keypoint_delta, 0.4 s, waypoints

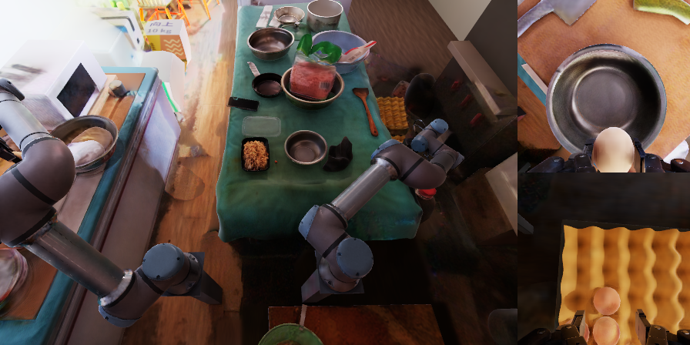R 843 1262 890, -10 99 10, -3 -10 99, 56. L -960 778 571, 0 100 0, -72 0 70, 42. Camera 1405, -2 85 53, 100 2 0

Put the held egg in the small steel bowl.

R495545500500499504500501496 L470550460512500488488500512
